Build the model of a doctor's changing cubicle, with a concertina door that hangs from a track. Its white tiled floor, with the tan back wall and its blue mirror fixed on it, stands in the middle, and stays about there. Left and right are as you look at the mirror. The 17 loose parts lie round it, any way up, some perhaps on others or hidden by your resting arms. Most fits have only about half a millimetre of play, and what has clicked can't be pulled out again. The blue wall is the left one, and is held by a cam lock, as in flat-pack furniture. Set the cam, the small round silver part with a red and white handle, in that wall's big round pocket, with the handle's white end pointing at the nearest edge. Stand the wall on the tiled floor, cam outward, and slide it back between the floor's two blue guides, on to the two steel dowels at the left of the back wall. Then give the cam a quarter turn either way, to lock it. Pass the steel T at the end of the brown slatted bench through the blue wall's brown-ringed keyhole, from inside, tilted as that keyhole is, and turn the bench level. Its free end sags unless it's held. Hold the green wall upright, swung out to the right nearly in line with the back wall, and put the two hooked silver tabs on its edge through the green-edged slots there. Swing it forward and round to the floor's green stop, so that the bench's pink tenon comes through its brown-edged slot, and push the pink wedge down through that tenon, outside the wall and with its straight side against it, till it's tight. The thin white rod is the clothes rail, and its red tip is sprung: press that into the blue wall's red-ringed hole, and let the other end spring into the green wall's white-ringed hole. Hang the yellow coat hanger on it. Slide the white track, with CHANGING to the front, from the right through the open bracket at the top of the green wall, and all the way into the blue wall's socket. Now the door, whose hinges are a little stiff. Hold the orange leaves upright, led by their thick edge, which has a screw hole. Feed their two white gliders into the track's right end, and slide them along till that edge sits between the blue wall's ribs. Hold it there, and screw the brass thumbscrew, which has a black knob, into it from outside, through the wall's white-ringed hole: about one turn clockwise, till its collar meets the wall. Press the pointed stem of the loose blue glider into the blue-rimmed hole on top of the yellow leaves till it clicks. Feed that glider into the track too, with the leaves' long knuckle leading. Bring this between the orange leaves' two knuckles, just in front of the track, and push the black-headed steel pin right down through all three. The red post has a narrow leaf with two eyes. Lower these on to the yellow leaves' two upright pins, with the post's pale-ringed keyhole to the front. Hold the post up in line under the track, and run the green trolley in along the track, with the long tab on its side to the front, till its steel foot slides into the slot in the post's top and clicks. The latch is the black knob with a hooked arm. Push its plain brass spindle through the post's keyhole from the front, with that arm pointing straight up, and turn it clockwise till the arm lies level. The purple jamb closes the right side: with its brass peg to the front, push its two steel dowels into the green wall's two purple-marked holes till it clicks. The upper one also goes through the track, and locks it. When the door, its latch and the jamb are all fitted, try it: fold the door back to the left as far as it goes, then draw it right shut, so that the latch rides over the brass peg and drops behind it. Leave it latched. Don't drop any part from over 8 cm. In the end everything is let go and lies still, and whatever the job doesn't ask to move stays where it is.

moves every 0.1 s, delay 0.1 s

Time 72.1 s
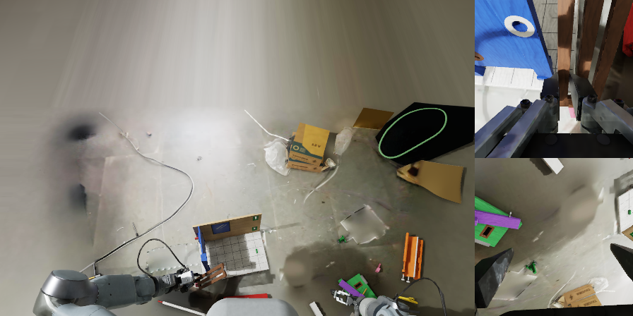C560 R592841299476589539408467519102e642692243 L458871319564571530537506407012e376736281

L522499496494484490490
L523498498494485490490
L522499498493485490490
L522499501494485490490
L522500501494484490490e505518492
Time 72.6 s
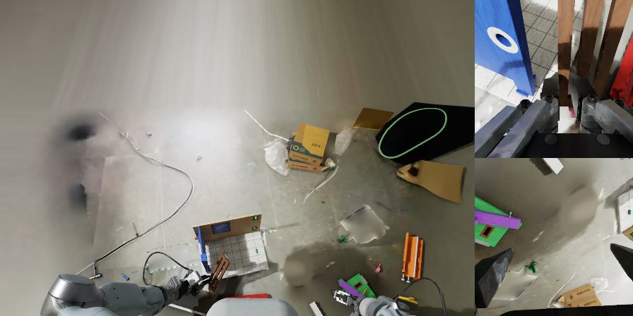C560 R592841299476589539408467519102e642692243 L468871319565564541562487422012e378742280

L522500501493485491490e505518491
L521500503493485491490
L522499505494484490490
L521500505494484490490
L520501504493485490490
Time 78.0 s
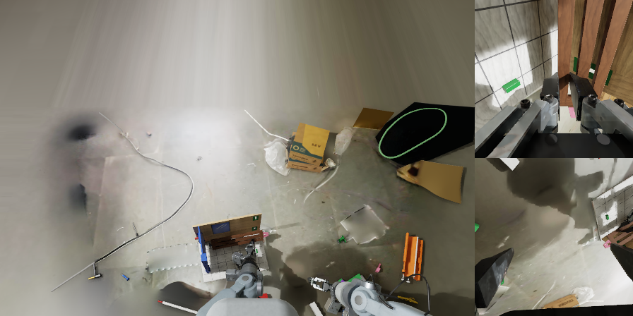C560 R570843310471590533408465515102e643713243 L511877361511563577488424564012e442795245

R463498520499497503500
R478498515
R477498514500498501500
R473500514498498501500
R464498519499497503500
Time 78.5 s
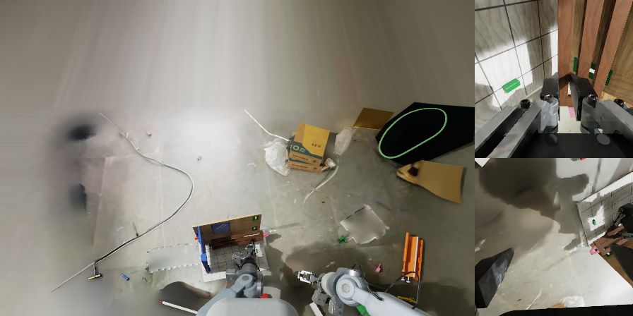C560 R556843317467590529408462512102e641727245 L511877361511563577488424564012e442795245

R478499515
R478499514499498501500
R473500515498498501500
R464498519499497502500e482541514
R478498513e487528508
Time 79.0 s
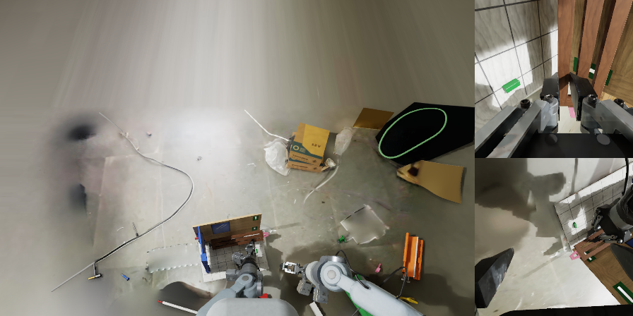C560 R542843324464590525408461509102e635743251 L511877361511563577488424564012e442795245

R477498513499499501500
R473500515498498500500
R464498518498497502500
R478499512498498501500
R478500512498498500500
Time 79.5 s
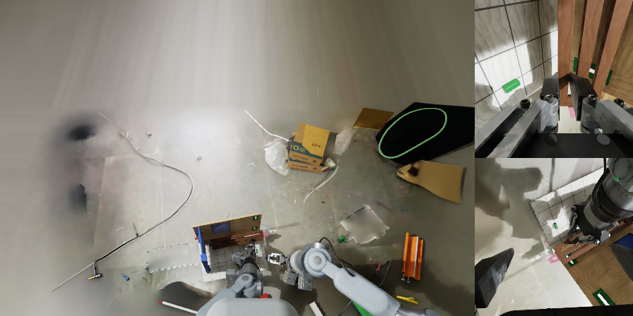C560 R529842330462590521409459507102e626757259 L511877361511563577488424564012e442795245

R472500514498497500500
R465498516498496501500e479514531
R469499517498496501500e479509533
R469499518498497500500
R472500515498497500500
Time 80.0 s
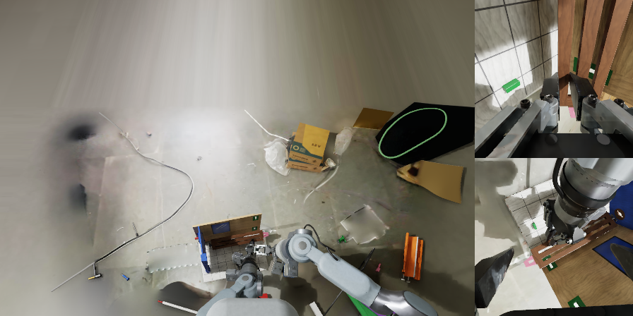C560 R515842338460590515409459504102e617764272 L511877361511563577488424564012e442795245

R470500515499497500500
R470501516498497499500e476503532
R470499513498497500500e478499532
R472500516499498500500
R469503515498498500500
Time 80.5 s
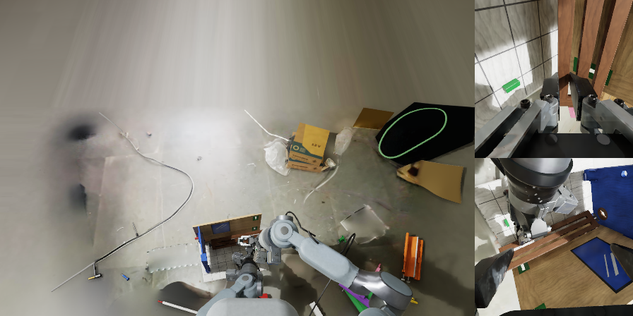C560 R500842345459591511409459501102e605767286 L511877361511563577488424564012e442795245

R476502510498498500500
R477503510498498499500e480493525
R474505510497498499500e477491528
R475502510
R482504509499498499500
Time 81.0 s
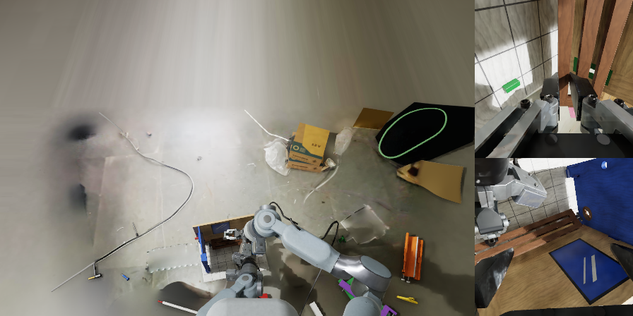C560 R487843350459591506409459500102e594766297 L511877361511563577488424564012e442795245

R483504506
R483503505499499500500e486492516
R487503504e490489516
R492502506499499499500
R492501503
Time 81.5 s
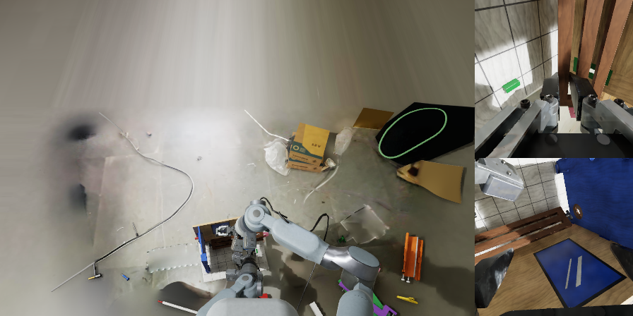C560 R480845353459591503409459499102e587764303 L511877361511563577488424564012e442795245

R493501503
R493502502
R492502502499499500500e495489511
R492501502e495487513
R498500503
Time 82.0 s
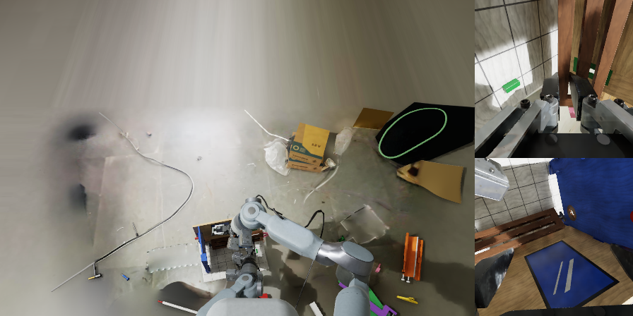C560 R476845354459591501409459499102e584762306 L511877361511563577488424564012e441795245

R499500500
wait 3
L497500500
L494500500
L494500500
L494500499499499499490
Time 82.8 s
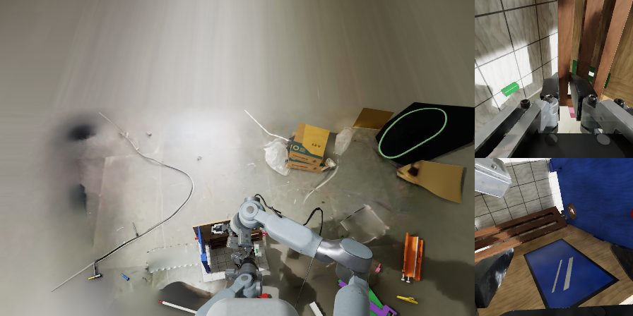C560 R476845354459591501409459499102e583761308 L509877361510563577489424563012e441795245

L494501498
L494501498
L497501498
hold
hold
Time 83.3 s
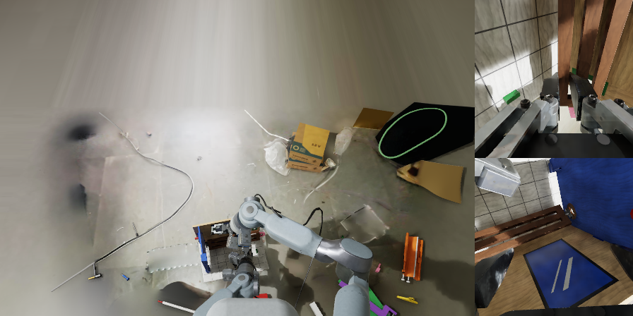C560 R476845354459591501409459499102e583761308 L507877361510563577487424564012e439795245

hold
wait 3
L498500499
L497500498
L495500497
L495500498
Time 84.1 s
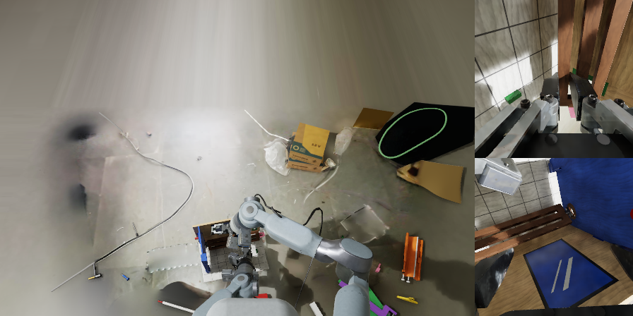C560 R476845354459591501409459499102e583761308 L506877360511563577487424564012e438795244

L495500499
L494500499
L495500499
L495501500
L495501500
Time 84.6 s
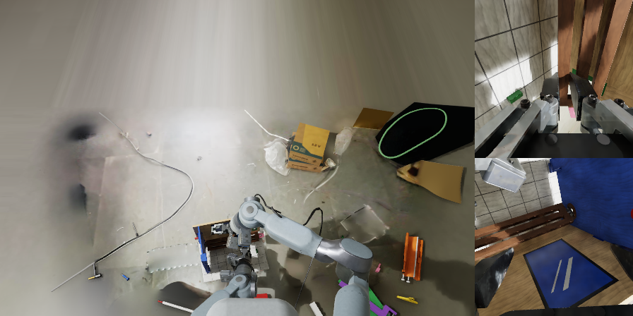C560 R476845354459591501409459499102e583761308 L505876360512563577487424564012e437795243

L495501500
L495502500
L495502500
L495501500
L495502500
L495502500
L496502500
L496502500
L495502500
L496502500
L497501501
L498500501
L498501501
L498501502
L498501502
L498502502
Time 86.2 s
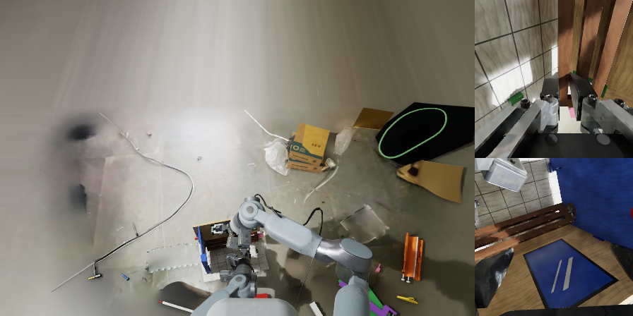C560 R476845354459591501409459499102e583761308 L505877360511563577487425564012e437795243

L499502501
L499502500
L499501499
L500500499
L500499499
hold
L499499500
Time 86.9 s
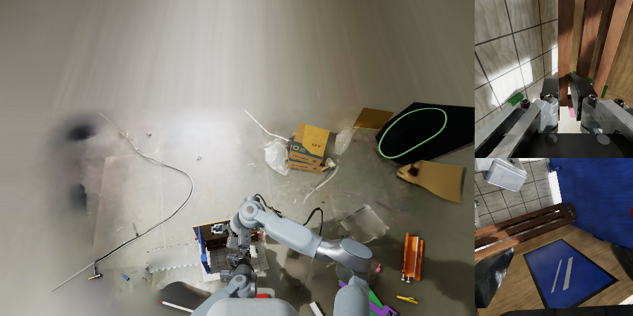C560 R476845354459591501409459499102e583761308 L505877360511563577487424564012e437795243

L499498501
L499499501
L499500501
L498501501
L497500500
L497500500
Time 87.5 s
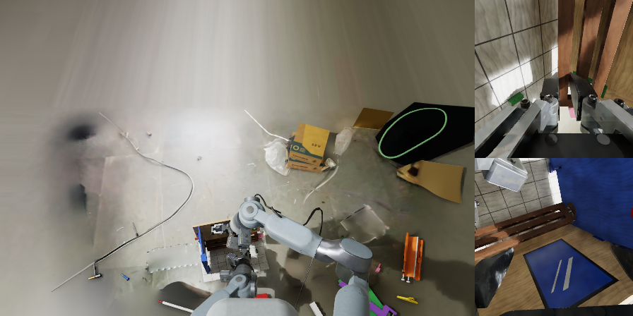C560 R476845354459591501409459499102e583761308 L504877360511563577487425564012e437795243

Le503500496
Le504500496
hold
hold
L500500500
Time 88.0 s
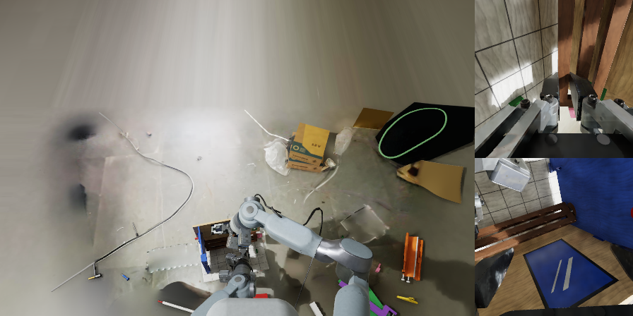C560 R476845354459591501409459499102e583761308 L503877359511563577487424564012e437795242

L498500500
L496500499
L495499499
L497500500
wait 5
R514499497500503501500
R529498494499507502500
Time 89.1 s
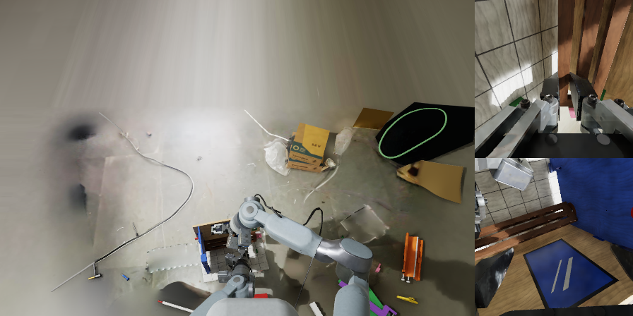C560 R477845354458591502409458500102e587761306 L503877359511563577487424564012e437795241

R537498491498509502500
R534496490498508502500
R532495489499508502500
R528497492499507502500
R528497490499507502500
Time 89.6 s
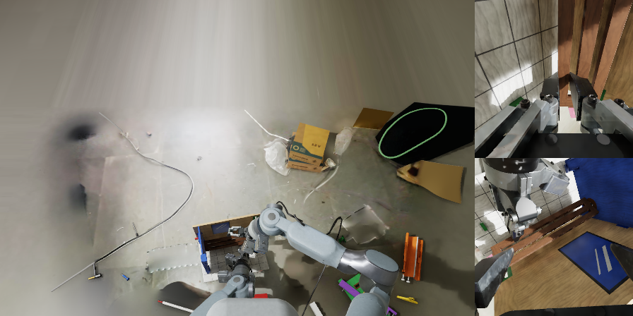C560 R495844350457590506411456515102e602759297 L503877359511563577487424564012e437795241

R531496491499508502500
R535496490499509501500
R534495490499509501500
R534495489499509502500
R535495489499509502500
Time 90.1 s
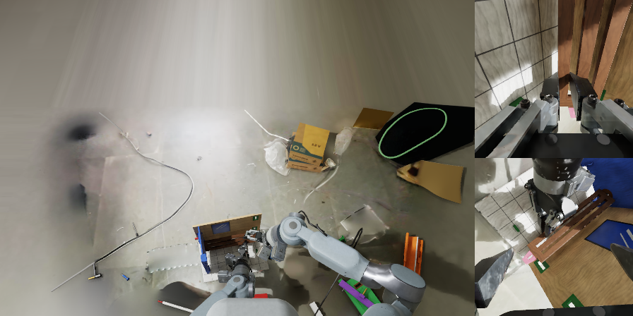C560 R512842345456589512416454529102e616755285 L503877359511563577487424564012e437795242

R524497492499506501500
R523497492500506501500
R528495492500507501500
R537497489499509501500
R523496493499506501500
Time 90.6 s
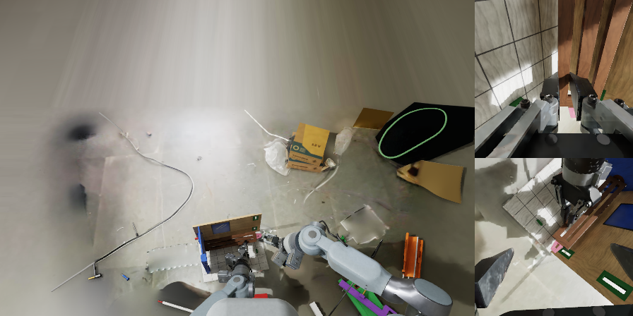C560 R527840341456588518422452541102e627748274 L503877359511563577487424564012e437795242

R524497492499506500500
R529495492500508501500
R538497489500509501500
R524498491499506501500
R524497492499506500500
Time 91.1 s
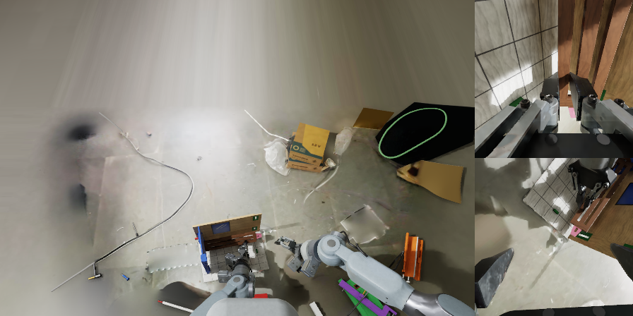C560 R541839337457588522428452551102e635739263 L503877359511563577487424564012e437795242

R529495492500508501500
R538496490500509500500
R524498491499506500500
R523498492499506500500
R529496491500508501500
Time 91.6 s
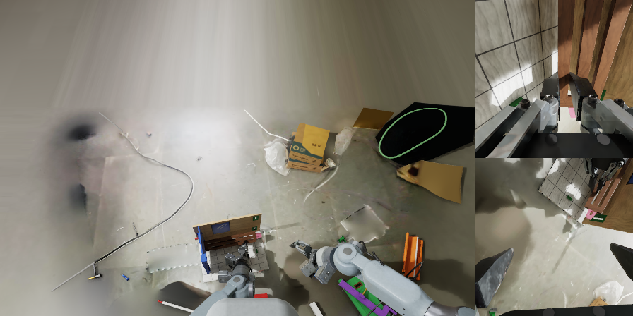C560 R553837333459587527436451559102e640729254 L503877359511563577487424564012e437795242

R538496489500509500500
R525498491500506500500
R524498491499506500500
R529497489499508500500
R538498488500509499500
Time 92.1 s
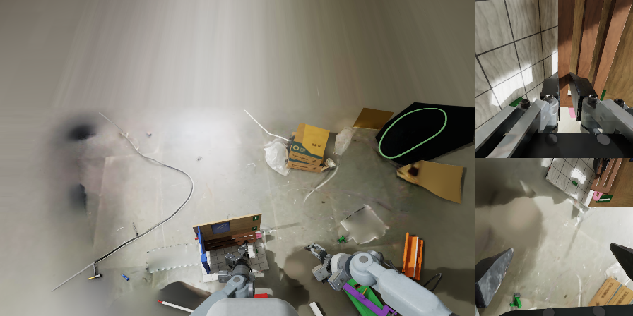C560 R569834330463587533446450568102e642717247 L503877359511563577487424564012e437795242

R524499489500506500500
R524499489499506500500
R529497489499508501500
R537497487500509500500
R526499490500506500500
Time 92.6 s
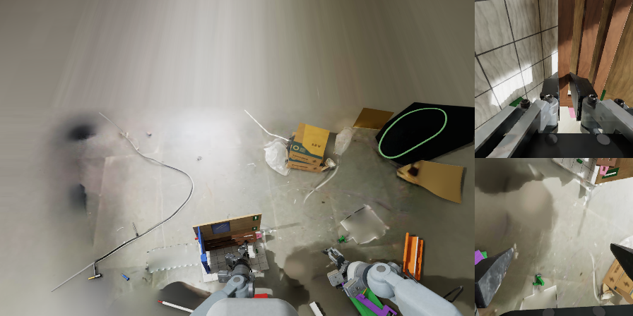C560 R583832325466586539456449574102e643705241 L503877359511563577487424564012e437795242

R526499489499507500500
R531497489500508500500
R535498487499508499500
R526499489499506500500
R513500494500503500500e498488503 L500500499493500499490
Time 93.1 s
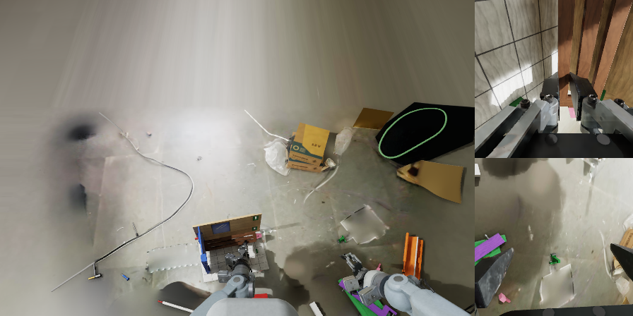C560 R596831320471585543466449579102e642695237 L503877359511563577487424564012e436795243

R505501496e499494505 L500499498487500497490
R501501498 L500496500485500496490e495499513
L500496500485500497490e498499513
L499495500485499497490
L499495501486499497490
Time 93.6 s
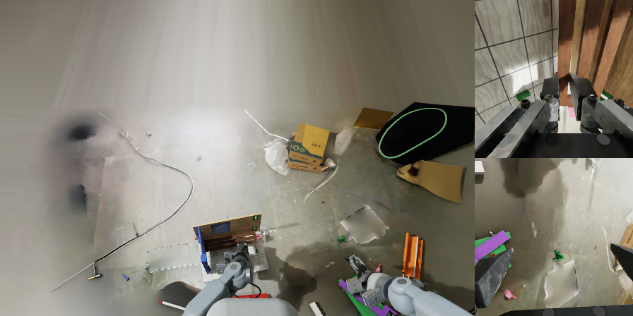C560 R597831319471586543466449579102e642693238 L503877358514581557484445582012e434794249

L500495501486500496490
L500496500485500496490
L499495501485500497490
L499496501485501497490e505497524
L499497501485501497490e507496524
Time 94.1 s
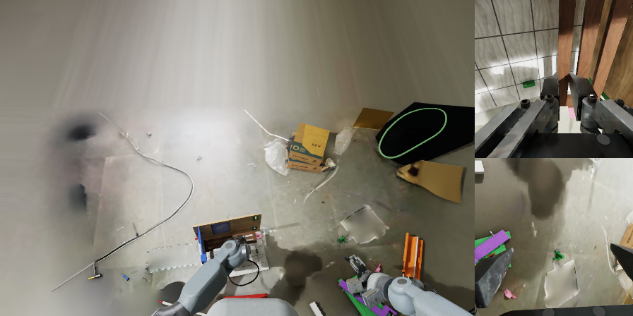C560 R597831319472586543466449579102e642693238 L503875357520592533482471594011e434792262

L499498501485500497490
L499498501485500497490
L499498501485500497490
L499502501487500500490
L499507501489500503490
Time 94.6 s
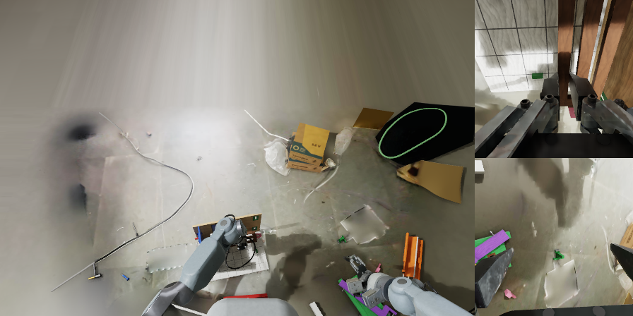C560 R597831319472586543466449579102e642693238 L503874357524597507480498598011e437789275

L499510500494501505490
L498510499497501505490
L499510498499501505490
L499509498499501505490
L499510498499501506490
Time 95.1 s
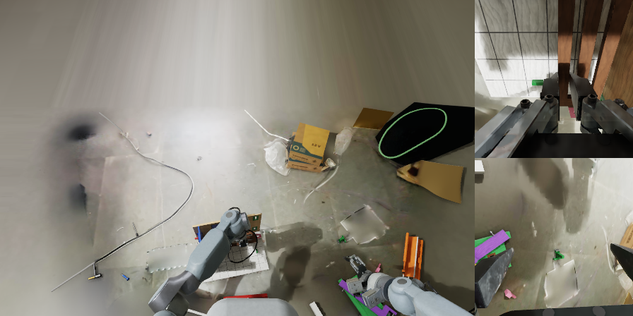C560 R597831319472586543466449579102e642693238 L503877358517599502480502598012e442787282

L499509498499501505490
L499506498499501503490
L499503498
L500502498
L500502498
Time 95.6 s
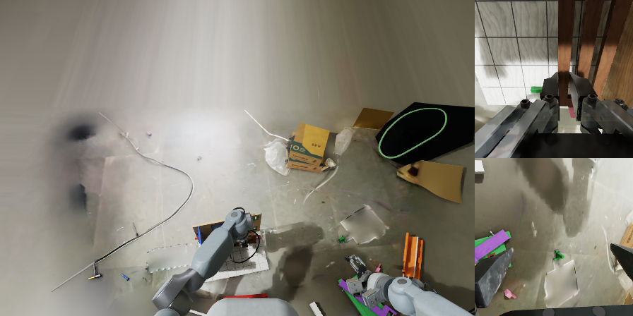C560 R597831319472586543466449579102e642693238 L503880357513599500480502598012e444786284

L500502498
L500501498
L500501498
hold
hold
L500500500500500500514
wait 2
L504499500500500499496
L504499500500500499494
L503499500500500499495
